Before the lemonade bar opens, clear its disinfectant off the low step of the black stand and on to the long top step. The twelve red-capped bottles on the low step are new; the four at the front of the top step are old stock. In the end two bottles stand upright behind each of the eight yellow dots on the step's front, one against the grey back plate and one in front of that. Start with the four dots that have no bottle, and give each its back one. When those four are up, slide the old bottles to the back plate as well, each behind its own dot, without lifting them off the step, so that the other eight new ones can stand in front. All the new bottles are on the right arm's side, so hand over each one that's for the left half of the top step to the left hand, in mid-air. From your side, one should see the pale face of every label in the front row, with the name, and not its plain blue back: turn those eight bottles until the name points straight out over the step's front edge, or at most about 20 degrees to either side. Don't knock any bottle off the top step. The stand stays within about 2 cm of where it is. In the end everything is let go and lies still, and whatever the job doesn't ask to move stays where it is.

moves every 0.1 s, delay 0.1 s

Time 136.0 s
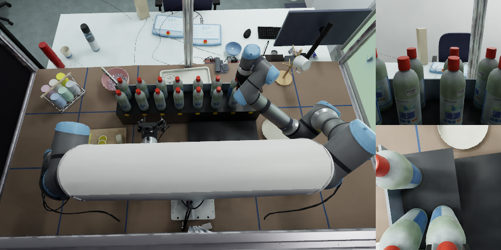C567 R564787425500600500488500401040 L443792388498534594600500502087

R501503499
hold
hold
hold
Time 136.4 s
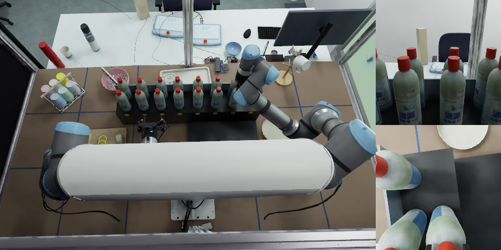C567 R564788425500600500488500401040 L443792388498534594600500502087

hold
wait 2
R499498500500500500518
R499498500500500500518
R499497500500500500518
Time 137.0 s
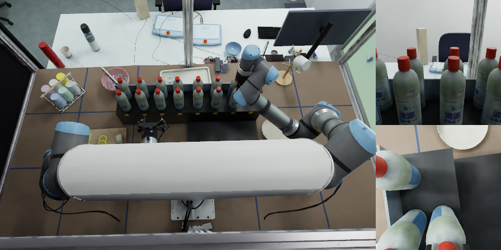C567 R564788425500600500488500401040 L443792388498534594600500502087

R499497500501500500518
R500489499501500500517
R501482498
R506471492
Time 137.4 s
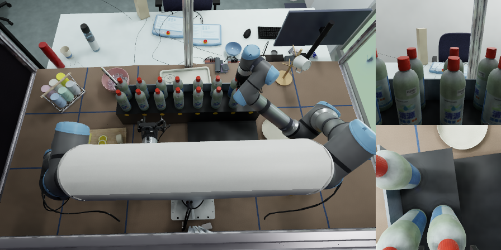C567 R564786424500600500488500401057 L443792388498534594600500502087

R510464485
R518467472
R524473460
R534486443500498500500
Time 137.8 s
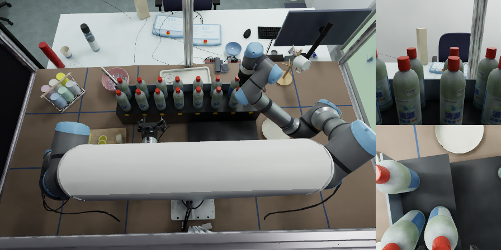C567 R566780421500600500488501401057 L443792388498534594600500502087

R542497429500497500500
R545511419499495500500
R545522412499494500500
R540536409499494500500
